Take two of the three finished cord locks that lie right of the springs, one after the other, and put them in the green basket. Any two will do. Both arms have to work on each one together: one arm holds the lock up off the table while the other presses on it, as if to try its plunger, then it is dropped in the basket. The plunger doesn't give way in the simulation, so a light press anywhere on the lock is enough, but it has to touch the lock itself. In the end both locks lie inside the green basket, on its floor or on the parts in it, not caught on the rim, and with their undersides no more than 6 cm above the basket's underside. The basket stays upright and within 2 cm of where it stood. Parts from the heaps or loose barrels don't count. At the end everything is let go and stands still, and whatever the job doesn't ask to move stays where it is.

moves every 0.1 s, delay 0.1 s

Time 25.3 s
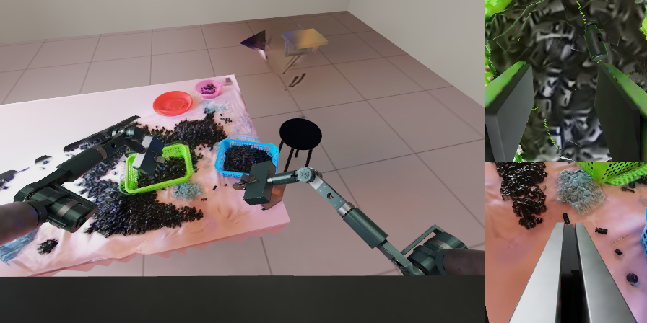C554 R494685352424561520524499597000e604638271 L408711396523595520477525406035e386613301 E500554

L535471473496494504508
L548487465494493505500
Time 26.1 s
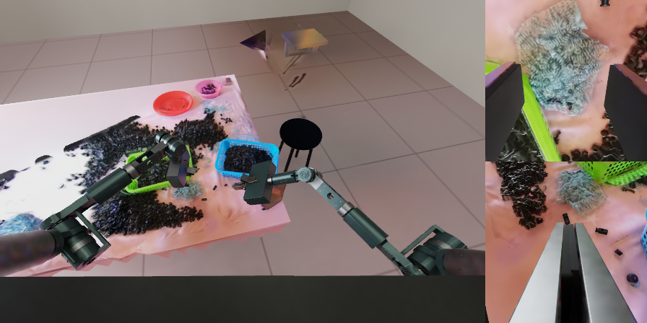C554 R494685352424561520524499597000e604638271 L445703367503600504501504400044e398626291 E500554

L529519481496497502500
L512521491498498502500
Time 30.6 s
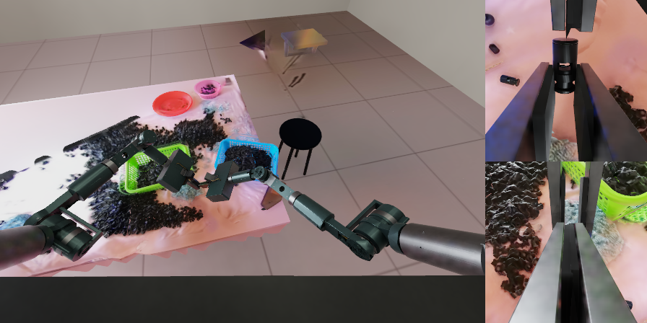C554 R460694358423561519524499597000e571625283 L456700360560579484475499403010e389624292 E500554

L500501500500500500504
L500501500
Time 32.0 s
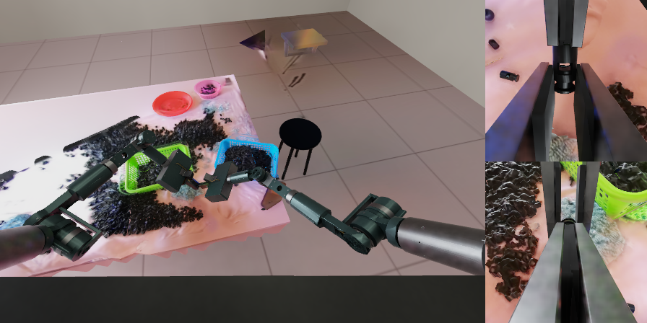C554 R459696359424562519524500597000e569622286 L455700360559579484476498403010e389624291 E500554

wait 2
R507495498 L492501508503500502500
R514489496 L483502517505500505500
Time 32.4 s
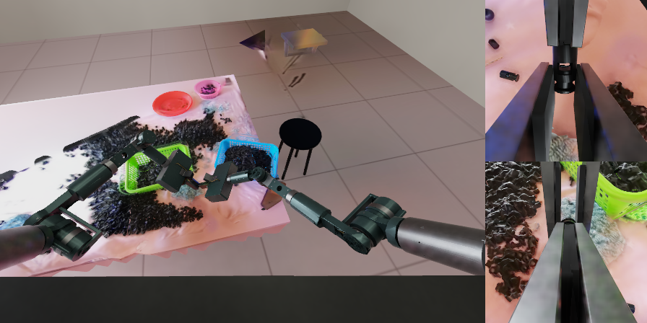C554 R459695359423561519524500597000e570623286 L455700360559579485476499403010e389624292 E500554

R525486495 L471502528508499508500
R533486493 L462503537510498511500
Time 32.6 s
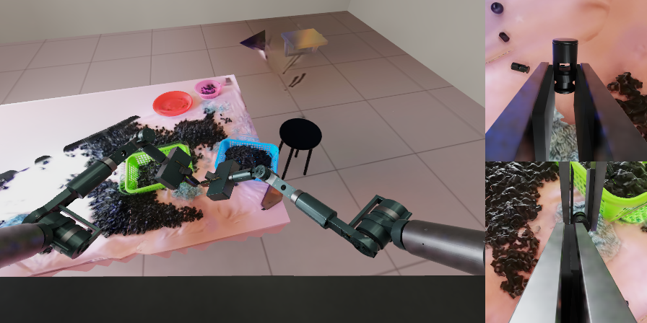C554 R462692359423561520525500597000e576626284 L452700365556582488476503403010e388622293 E500554

R537490492 L459503538510498512500
R539494492 L459502539511498512500
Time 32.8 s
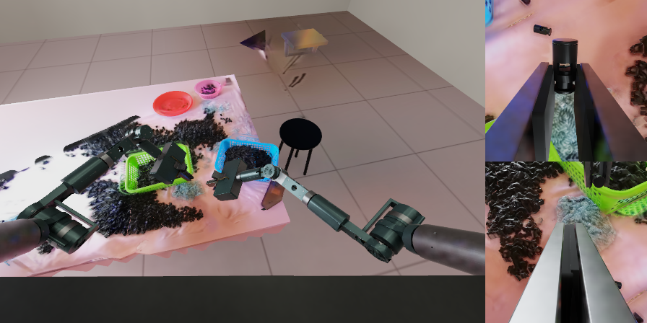C554 R470689357423561520524500597000e585630283 L443701373548587496477508403010e386620295 E500554

R539496492 L459503539511498511500
R539496493 L460503538510498511500
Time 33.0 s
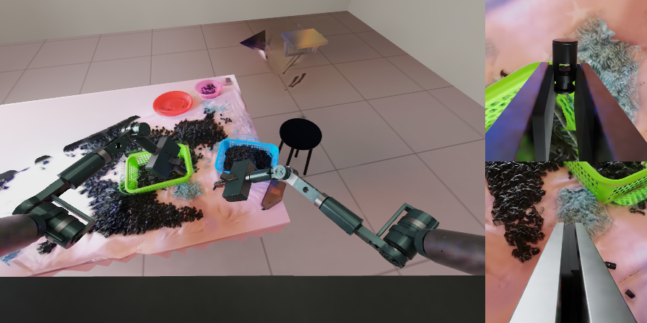C554 R478687355423561520524499597000e594632281 L434702382540591504477515404010e385617297 E500554

R534497494 L460508537510498511500
R528498495 L462513536510499511500
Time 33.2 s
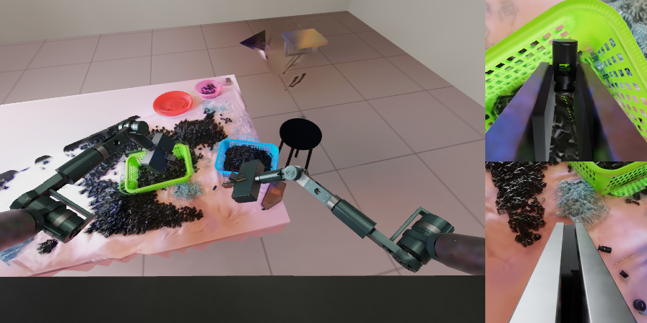C554 R486686354423561520524499597000e601634279 L425703390532594513477520405010e385615300 E500554

R519499496 L477523521506499507500
R512499497 L492531508502500503500
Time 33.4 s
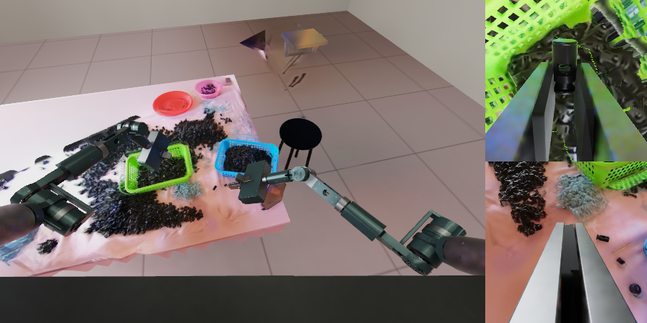C554 R491686353424561520524499597000e606635277 L417707397525595520477525406010e387612303 E500554

R505500499 L498525502
L501515500
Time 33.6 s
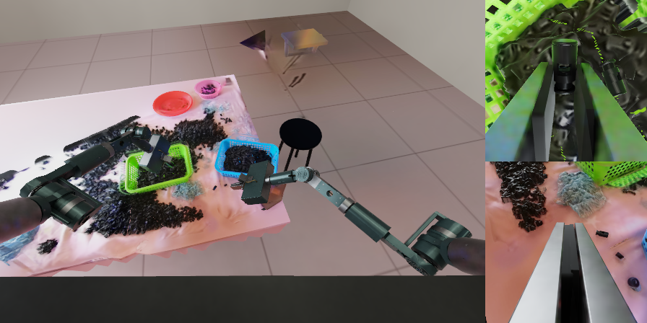C554 R493685352424561520524499597000e608635277 L415714398523595520475525406010e392609306 E500554

L500507500
hold
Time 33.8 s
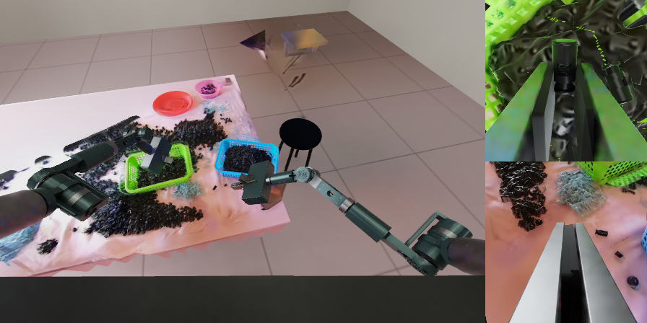C554 R493685352424562520524499597000e608635276 L415717398523595520475526407010e396606308 E500554

hold
hold
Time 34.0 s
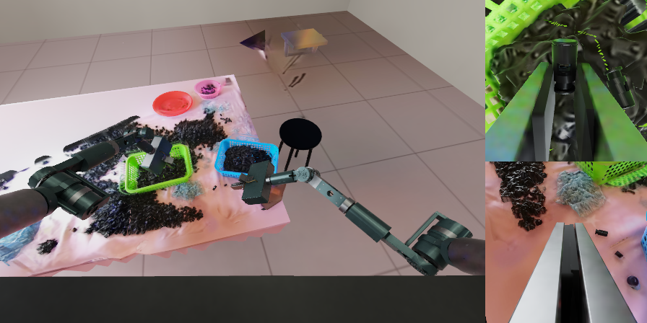C554 R493685352424562520524499597000e608635276 L416716398523595520475526407010e396605309 E500554

hold
L500500500500499500514
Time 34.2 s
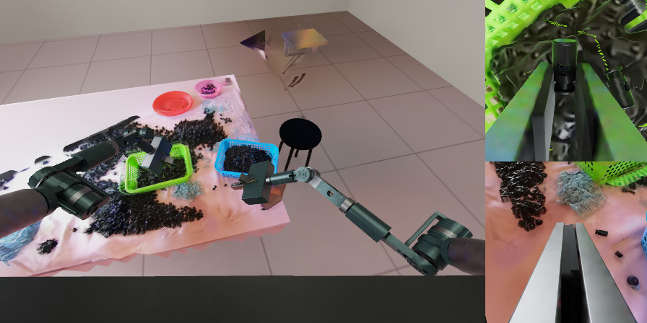C554 R493685352424562520524499597000e608635276 L416716398523595520475526407010e396606309 E500554

L500500500500500500513
Le502498502
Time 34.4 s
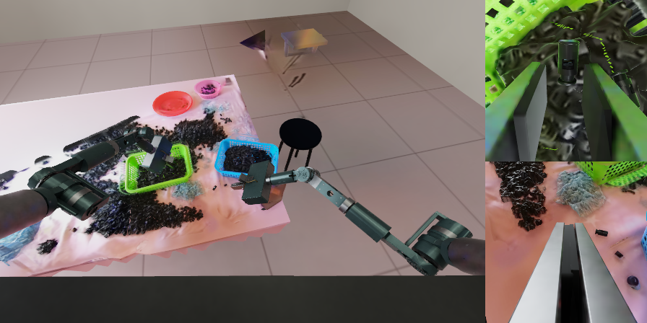C554 R493685352424562520524499597000e608635276 L416716399523595520476526407021e396606309 E500554

hold
hold
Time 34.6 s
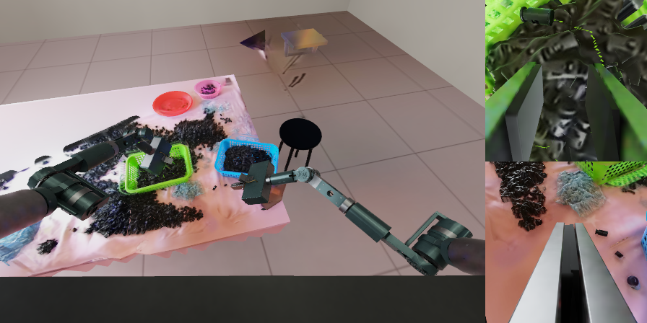C554 R493685352424562520524499597000e608635276 L415717398523595520475525406023e396606309 E500554

hold
L497488498500500500527
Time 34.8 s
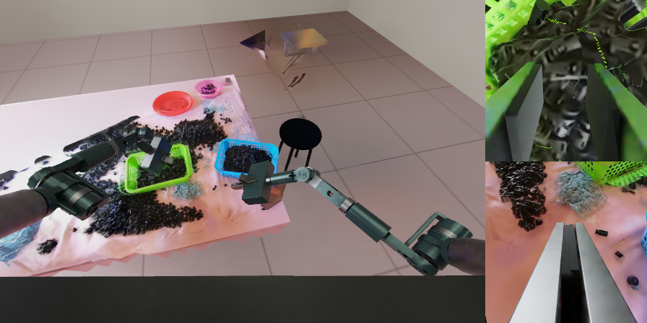C554 R493685352424562520524499597000e608635276 L416717398523595520475526406023e395606308 E500554

L494475495500500500527
L487462490501500500537
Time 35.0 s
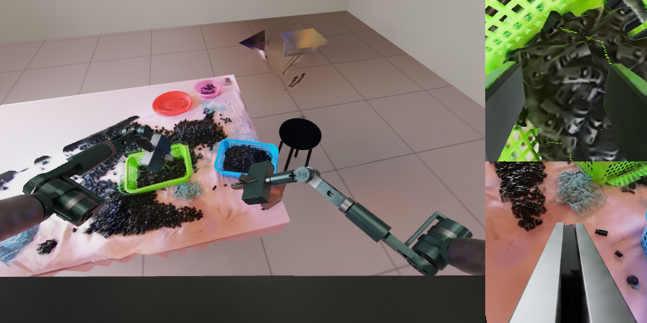C554 R493685352424562520524499597000e608635277 L416712398524595520476526406047e390610305 E500554

L485451488500500500530
L487460490500500500509
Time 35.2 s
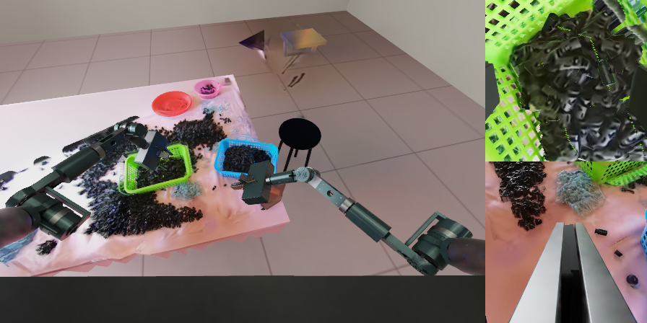C554 R493685352424562520524499597000e608635276 L413703395524595520476526406075e382614299 E500554

L491470494
L495485497
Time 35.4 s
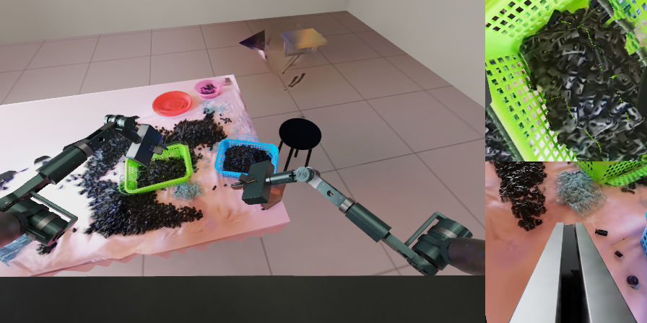C554 R493685352424561520524499597000e608635276 L411694394523595520476526406080e376614297 E500554

L499497500
hold
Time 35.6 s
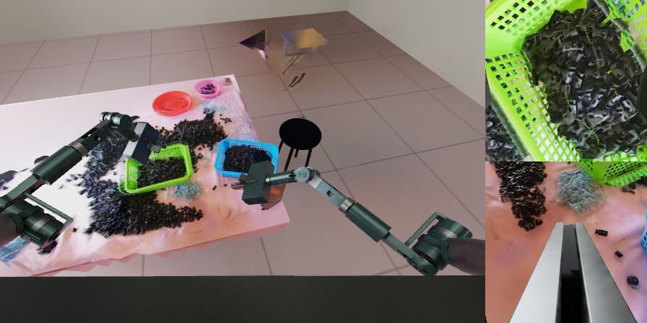C554 R493685352424561520524499597000e608635276 L410691394523595521476526407080e374614296 E500554

hold
hold
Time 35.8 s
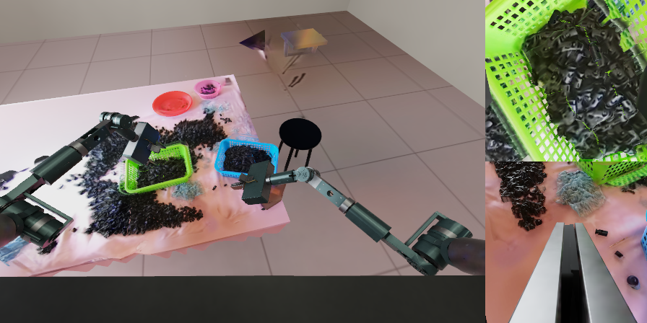C554 R493685352424562520524499597000e608635276 L410691394523595521476526407080e374614296 E500554

hold
hold
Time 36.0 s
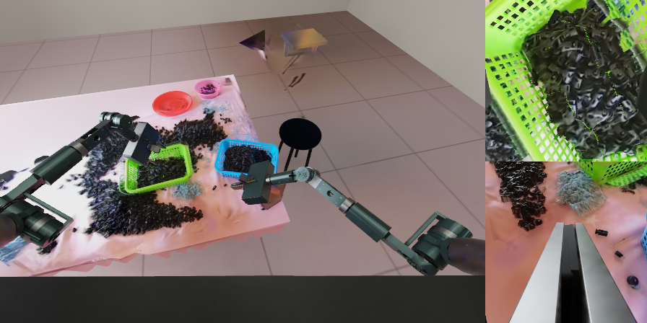C554 R493685352424562520524499597000e608635276 L410691394523595521476526407080e374614296 E500554

hold
hold
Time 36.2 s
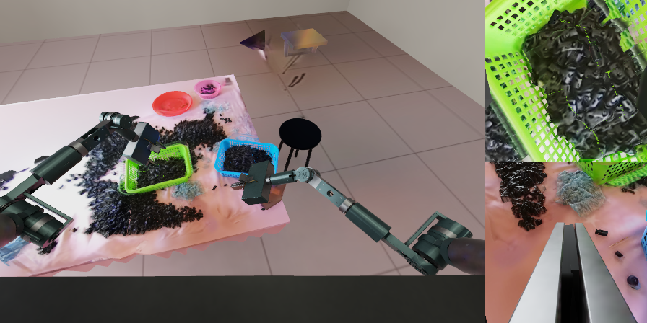C554 R493685352424562520524499597000e608635276 L410691394523595521476526407080e374614296 E500554

hold
hold
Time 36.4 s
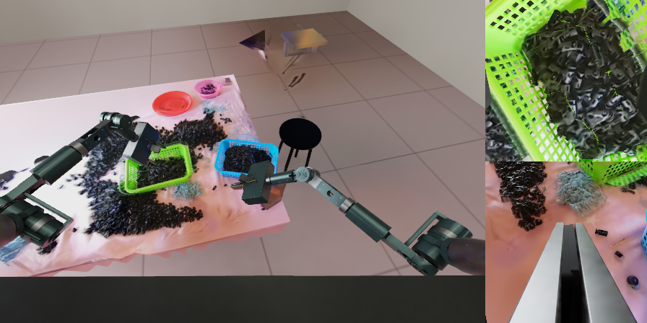C554 R493685352424562520524499597000e608635276 L410691394523595521476526407080e374614296 E500554

hold
hold
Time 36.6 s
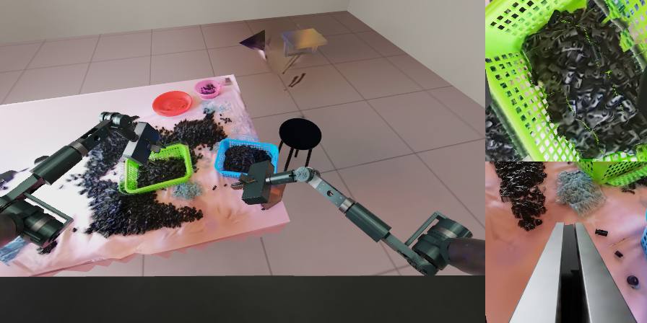C554 R493685352424562520524499597000e608635276 L410691394523595521476526407080e374614296 E500554

hold
hold
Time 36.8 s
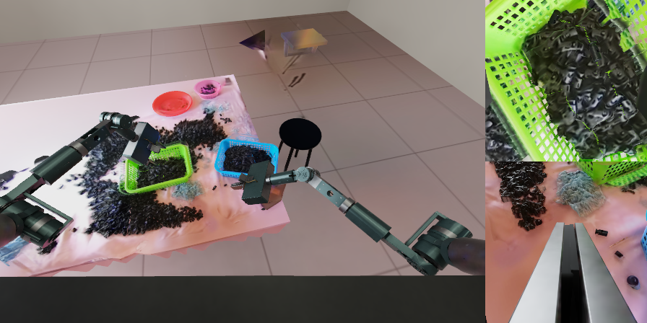C554 R493685352424562520524499597000e608635276 L410691394523595521476526407080e374614296 E500554

done
